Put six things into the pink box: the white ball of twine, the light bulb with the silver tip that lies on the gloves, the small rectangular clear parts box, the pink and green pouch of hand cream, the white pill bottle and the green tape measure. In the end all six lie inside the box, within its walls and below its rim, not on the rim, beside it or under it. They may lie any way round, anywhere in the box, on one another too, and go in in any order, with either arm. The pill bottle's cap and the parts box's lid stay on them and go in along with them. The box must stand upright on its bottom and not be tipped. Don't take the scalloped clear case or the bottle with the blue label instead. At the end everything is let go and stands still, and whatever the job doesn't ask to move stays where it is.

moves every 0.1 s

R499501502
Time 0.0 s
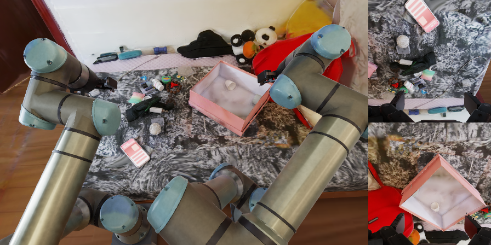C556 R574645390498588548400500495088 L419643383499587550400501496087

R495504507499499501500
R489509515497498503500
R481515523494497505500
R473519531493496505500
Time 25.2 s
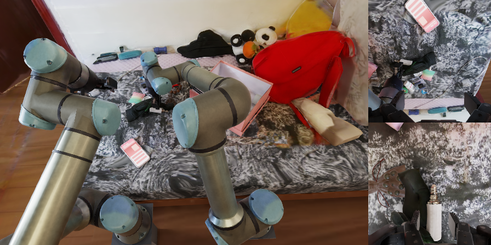C556 R456730433500600500490500401046 L419643383499587550400501496087

R501506500507499500500
R501512500514499499500
R501510499514499499500
R499509500507499499500
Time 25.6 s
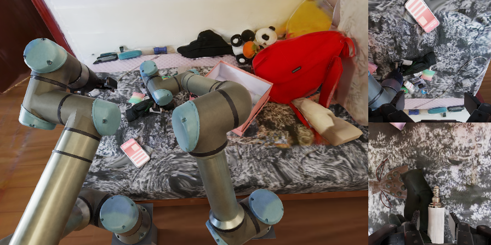C556 R457733433501599513491513401046 L419643383499587550400501496087

R499510500
R499515499
R500517499
R500512499
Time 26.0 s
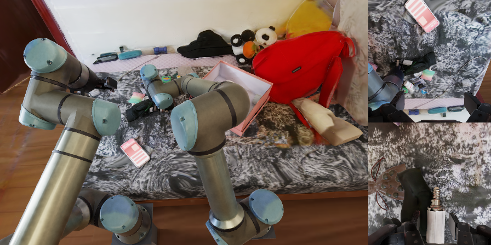C556 R456738433501599514491514401046 L419643383499587550400501496087

R500508499
R500506499
R500505500500500500460
R500503500500500500460
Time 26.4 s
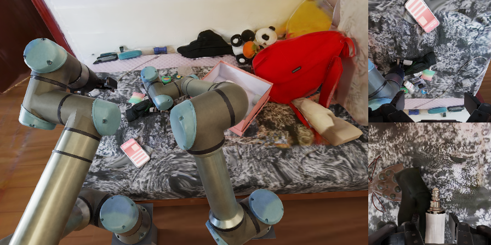C556 R457740433501599514491514401038 L419643383499587550400501496087

R500500500500500500460
R499500500500500500471
R499500500500500500472
R500500500500500500472
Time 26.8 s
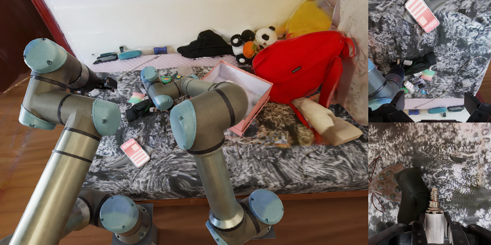C556 R457740433501599514491514401028 L419643383499587550400501496087

R500500500500500500472
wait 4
R505496497
R511492495
R510482495
R505474498
R504462500500499500490
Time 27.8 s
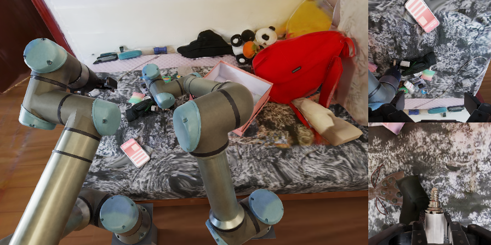C556 R459736432502599513491513401028 L419643383499587550400501496087

R507454502500497501490
R521451505498492500490
R532454507497488500490
R543458509496485500490
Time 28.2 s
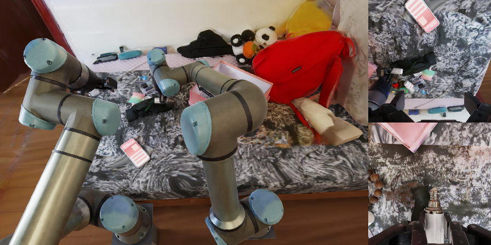C556 R468718433501599510502510401028 L419643383499587550400501496087

R545462509496485500490
R548464509496485500490
R548464509496485499490
R549464509497485500490
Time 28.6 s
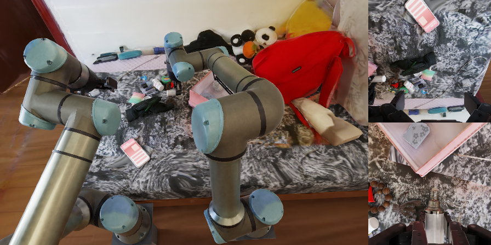C556 R486705437500600505521504402028 L419643383499587550400501496087

R548464510497485500490
R544468508496485500490
R538471507496485499490
R522483504498490500490
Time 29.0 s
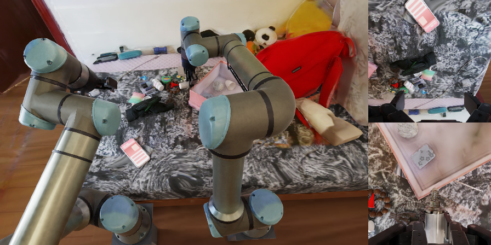C556 R501695440500600500539499408028 L419643383499587550400501496087

R509491502500496500490
R500498500
hold
hold
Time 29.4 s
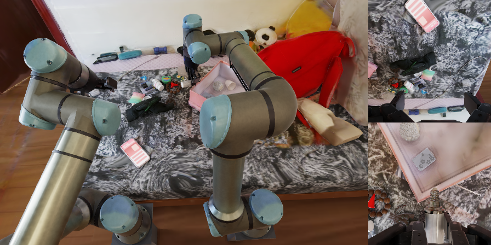C556 R502693440500600500540500408028 L419643383499587550400501496087

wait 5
R515509509
R557533528
R613565545
R590552533
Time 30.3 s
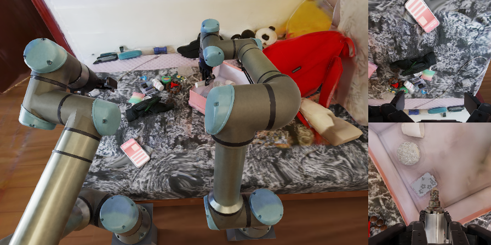C556 R520703449500600500540500408028 L419643383499587550400501496087

R610561525
R627568515
R613560511
R588547499
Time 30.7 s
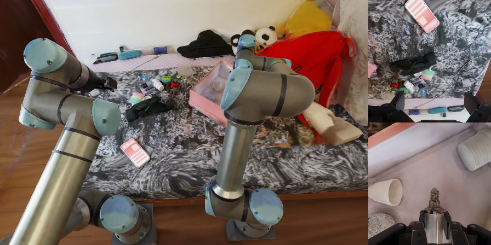C556 R564727456500600500540500408028 L419643383499587550400501496087

R561533495
R551527495
R512508498
hold
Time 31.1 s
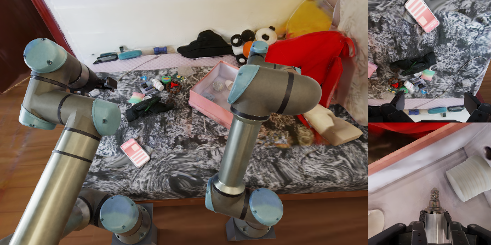C556 R578734455500600500540500408028 L419643383499587550400501496087

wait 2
R500507500
R500513500
R500517500
R500515500
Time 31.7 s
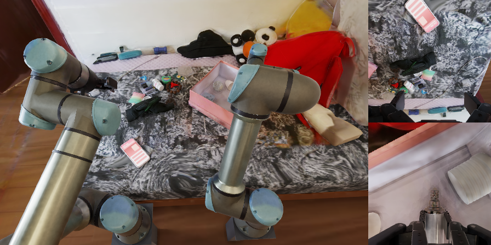C556 R578739455500600500540500408028 L419643383499587550400501496087

R500511500
R500508500
R500505500500499501514
R500502500500499501511
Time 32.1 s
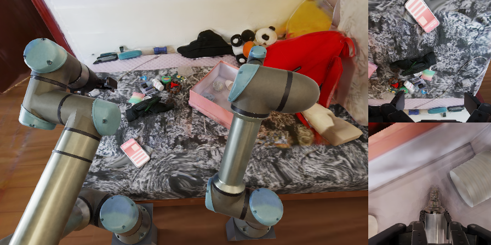C556 R578741455500600500540500409028 L419643383499587550400501496087

R500501499500500501511
R500501499500500500506
hold
hold
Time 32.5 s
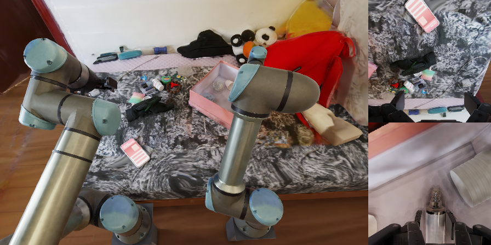C556 R578742455499600500541500409039 L419643383499587550400501496087

hold
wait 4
R500489500
R500479500
R501463500
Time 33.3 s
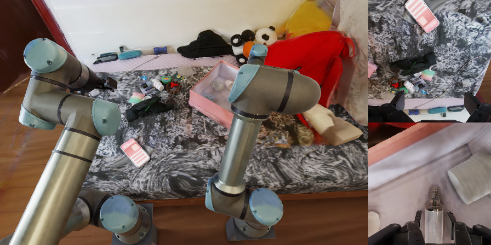C556 R578737455499600500541500409039 L419643383499587550400501496087

R501455499
R505448489
R509448480
R514452468500500500540
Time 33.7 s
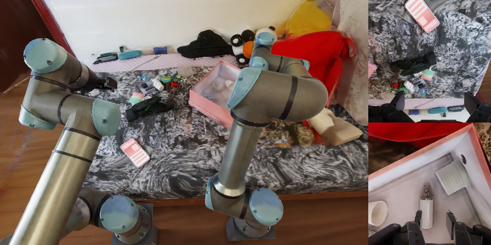C556 R580719450500600500541500409039 L419643383499587550400501496087

R516458463500500500540
R518463458500500500540
R518465457500501500536
R518466455500501500522
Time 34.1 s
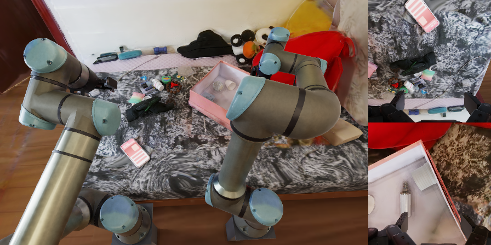C556 R587705435499600500541500409083 L419643383499587550400501496087

R518467455500500500509
R518467454
R518467455
R519467455
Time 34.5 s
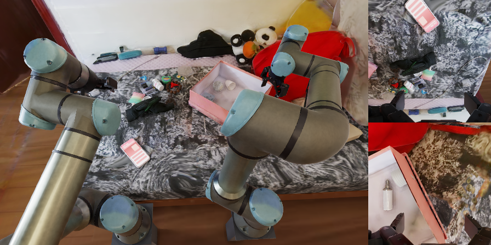C556 R594693418499600500541500409088 L419643383499587550400501496087

R519467455
R518467455
R518467455
R518467455
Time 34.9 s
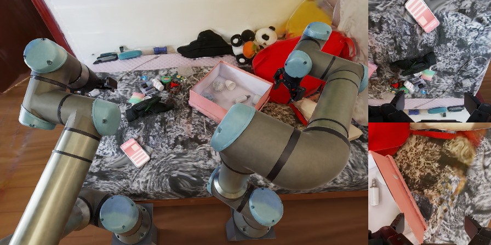C556 R601681402499600500541500409088 L419643383499587550400501496087

R519467454
R516471459
R515474464
R509484480
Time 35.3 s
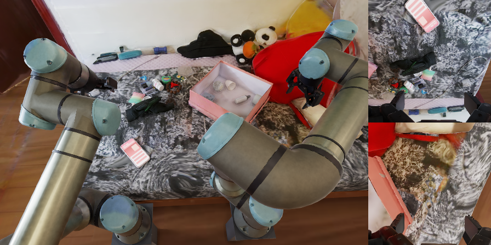C556 R606671387499600500541500409088 L419643383499587550400501496087

R504492492
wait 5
L501499502
L503497509499500500500
L507494519498500500500
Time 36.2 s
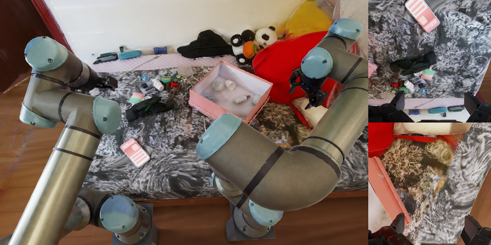C556 R607670387499600500541500409088 L420642384499587549400500496087

L512491531496500500500
L516491541495501500500
L520492552494501500500
L523496561493501500500
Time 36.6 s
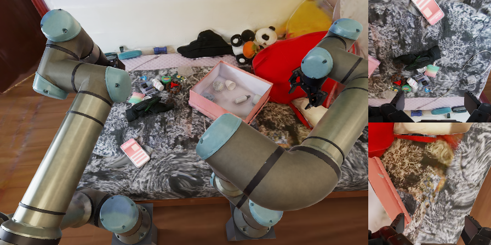C556 R607670387499600500541500409088 L426639400499590543400500497087

L526500569492500500500
L529508577492501500500
L531517583492501500500
L533528588491501500500
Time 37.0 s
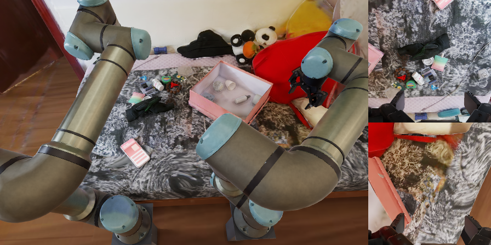C556 R607670387499600500541500409088 L435642425499594535400500498087

L533539590490500500500
L534550591490500500500
L533561588490500500500
L532571583490500500500
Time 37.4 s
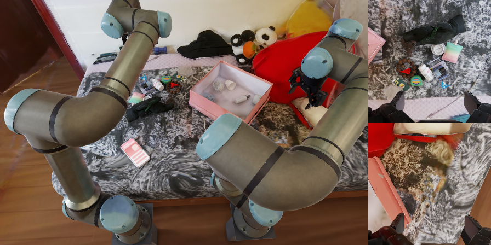C556 R607670387499600500541500409088 L448662462499598522400500498087

L530579577490500500500
L528585570491500500500
L524588562491500500500
L521589552492500500500
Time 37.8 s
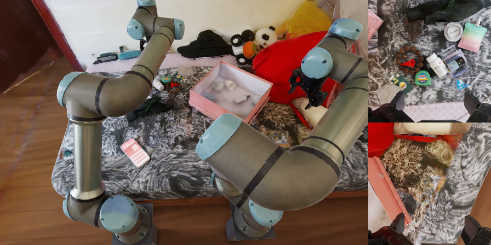C556 R607670387499600500541500409088 L457692488500599510400500498087

L518586543492500500500
L514580533493500500500
L512570526494500500500
L509559518496500500500
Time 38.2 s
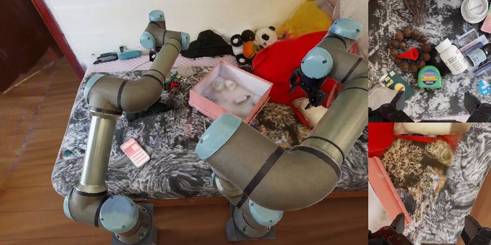C556 R607670387499600500541500409088 L462720500500600502400500498087

L506544512497500500500
L504528507
L502512503
L501504500
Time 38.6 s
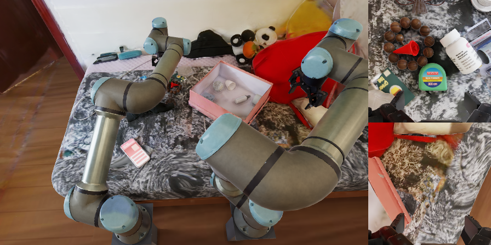C556 R607670387499600500541500409088 L464730502500600500400500498087

hold
hold
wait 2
L500505499500499499484
L500511497499499499484
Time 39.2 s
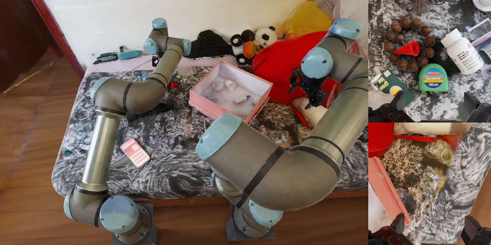C556 R607670387499600500541500409088 L464730502500600500400500498087

L500512496499498500485
L499512498
L499515499
L500516501
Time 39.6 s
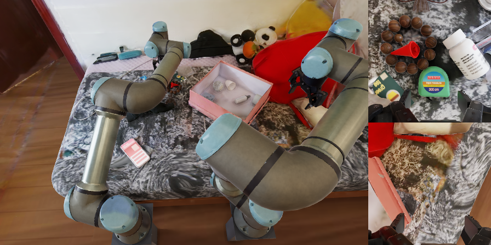C556 R607670387499600500541500409088 L464735501500600500400500496071

L499519500
L499519500
L499519499
L499518500
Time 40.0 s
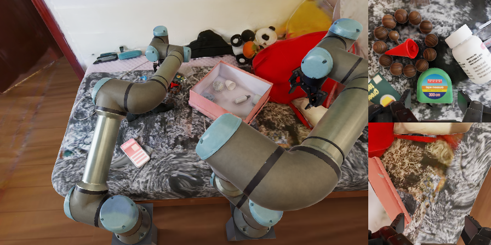C556 R607670387499600500541500409088 L464741501500600500400500496071

L499515500
L500512500
L499509499
L499506499500500500460
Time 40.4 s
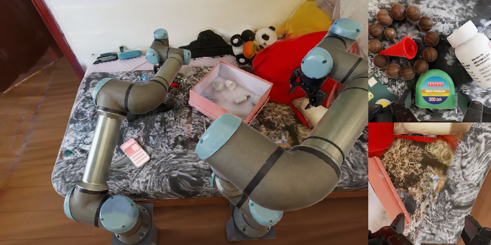C556 R607670387499600500541500409088 L464745501500600499400500496071

L499504500500500500460
L500501500500500500460
L500500500500500500460
L500501500500500500460
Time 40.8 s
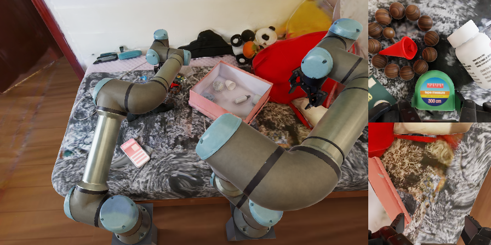C556 R607670387499600500541500409088 L464745501500600500400500496058

L499501500500500500460
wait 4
L499499502
L498497505
L499487505
L499478502
